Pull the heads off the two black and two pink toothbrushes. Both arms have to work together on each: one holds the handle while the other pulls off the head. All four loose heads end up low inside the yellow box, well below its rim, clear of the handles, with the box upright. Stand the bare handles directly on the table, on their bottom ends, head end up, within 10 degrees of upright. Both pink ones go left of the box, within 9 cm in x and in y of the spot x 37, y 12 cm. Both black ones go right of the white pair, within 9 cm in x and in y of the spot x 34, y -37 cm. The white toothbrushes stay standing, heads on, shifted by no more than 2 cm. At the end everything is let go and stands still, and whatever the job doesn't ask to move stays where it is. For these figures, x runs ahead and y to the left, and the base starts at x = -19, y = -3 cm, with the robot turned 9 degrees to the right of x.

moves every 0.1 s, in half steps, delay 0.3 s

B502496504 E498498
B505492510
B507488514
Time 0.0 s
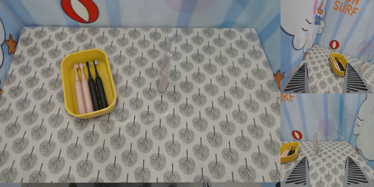C566 R545588246502537593600499498119e521546084 L416587248502535594595469509119e428546085 E500542

B510484516
B511482517
B512482517
B512481517
B512482517
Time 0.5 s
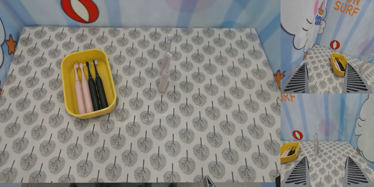C566 R546588248500537593600499501119e525546086 L416587248500535594594469512119e433546085 E500542

B512481518
B512481518
B512481517
B512481517
B511481517
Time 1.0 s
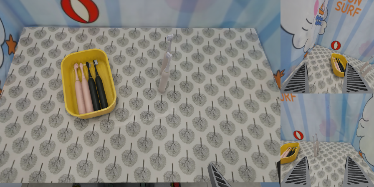C566 R549588255496537593600499505119e536546092 L420587248496535594594469516119e443546086 E500542

B511482517
B511482518
B512482518
B512481518
B512481517
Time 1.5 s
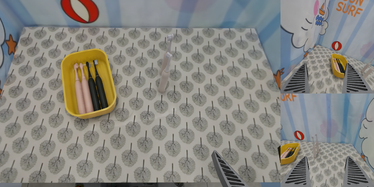C566 R552588261492537593600499510119e545546098 L422587249492535593593469520119e453546088 E500542

B512481517
B512481517
B511481517
B509485512
B506490507
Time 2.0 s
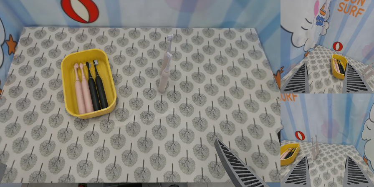C566 R554588267488537592599499514119e554546104 L425587250488535593592469524119e462546090 E500542

B504494503
hold
hold
hold
hold
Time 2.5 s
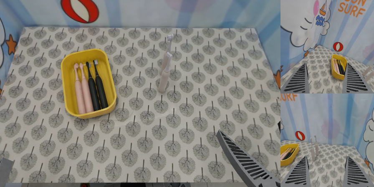C566 R555588271486537592599499516119e559546107 L427587251486535593591469526119e467547092 E500542

L504508515498502502460
L508514528494504501460
L513522547489508502466e429582539
L515526561489512504490e411602563
L520520562491514505495
L518520562491510505500
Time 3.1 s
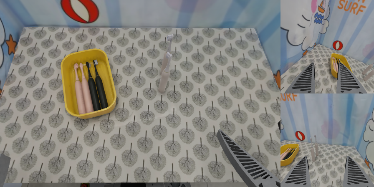C566 R555588271486537592599499516119e559546107 L428591255487539591592470526069e463555098 E500542

L518524566489510504500
L517526570489510504500
L517522574493508503500e451564606
L519520574496506501500e456548596
L517524572493506503500
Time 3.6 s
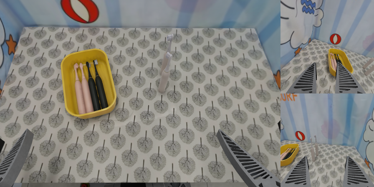C566 R555588271486537592599499516119e559546107 L433598270495548588595475519064e450575117 E500542

L519522570
L519520572
L513522569498498502500
L513520569498494502500
L517520570498494502500
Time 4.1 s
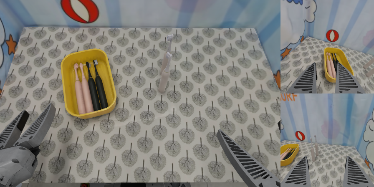C566 R555588271486537592599499516119e559546108 L440604287499551586596476515064e444586139 E500542

L517520570498494500500e497510572
L517520570496494501500e496506574
L519522570495494503500
L523520571496494501500
L509510542
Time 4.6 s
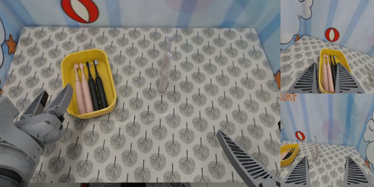C566 R555588271486537592599499516119e559546108 L445610302495554584595477520064e445589154 E500542

L509508542498496502500
L513520555495494503500e499496559
L522522564496494501500e497492566
L509510544
L511510534
